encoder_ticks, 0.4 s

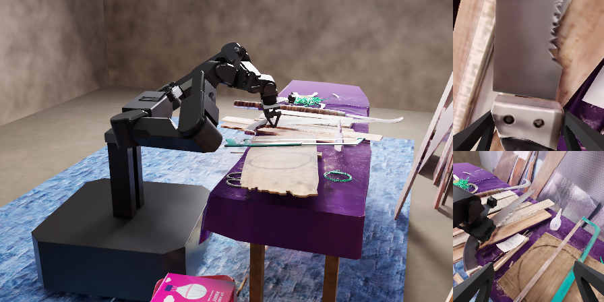R joints -102 34 59 -123 -85 -46 65, 513 -31 266, 69 61 -39, 68 -72 8, 79. L joints 121 -36 -115 105 119 79 -72, 560 241 50, 12 21 -97, 29 -94 -17, 65. Torso joints 340. Base. Camera 744 -1788 661, -17 92 -34, 98 18 0
882,2431,2720,644,1076,1520,2793,79,3423,1643,740,3243,3401,2947,1233,65,340,0,0,2048

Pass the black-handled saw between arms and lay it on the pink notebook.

882,2431,2719,643,1075,1520,2793,80,3563,1708,683,3140,3401,2842,1104,25,340,0,0,2048
